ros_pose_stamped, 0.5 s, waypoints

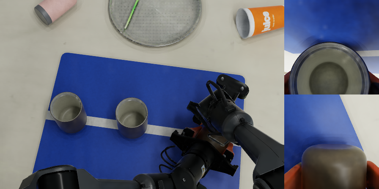R 306 -203 44, 16 -21 -96, -44 -89 12, 75. L 269 -183 40, 64 -40 -65, 45 89 -10, 75. Camera -12 -42 993, 37 4 -93, 11 -99 0
right_pose: {position: {x: 0.3065, y: -0.2025, z: 0.0442}, orientation: {x: 0.966, y: -0.220, z: 0.102, w: 0.088}}
right_gripper: {position: 0.0750}
left_pose: {position: {x: 0.2688, y: -0.1829, z: 0.0401}, orientation: {x: 0.191, y: 0.889, z: -0.140, w: 0.392}}
left_gripper: {position: 0.0751}

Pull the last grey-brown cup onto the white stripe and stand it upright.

right_pose: {position: {x: 0.2998, y: -0.2038, z: 0.0451}, orientation: {x: 0.965, y: -0.222, z: 0.106, w: 0.092}}
right_gripper: {position: 0.0602}
left_pose: {position: {x: 0.2622, y: -0.1820, z: 0.0411}, orientation: {x: 0.198, y: 0.888, z: -0.143, w: 0.391}}
left_gripper: {position: 0.0599}
